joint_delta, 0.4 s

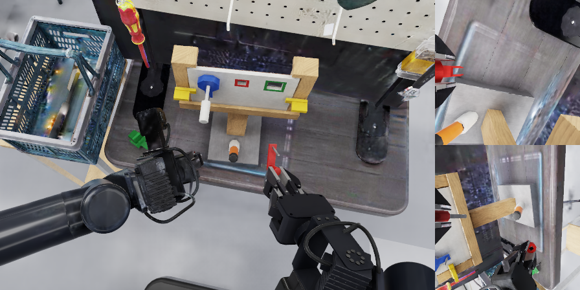R joints -43 -51 80 -130 90 -3 54, 399 -21 263, 71 42 -57, -28 91 32, 14. L joints -33 47 -71 -101 112 -1 51, 448 153 83, 50 -11 -86, 34 -89 32, 26. Camera 231 46 857, 32 7 -94, 21 -98 0

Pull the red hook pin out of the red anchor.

R707572385486338850476486 L467477437556364536511488
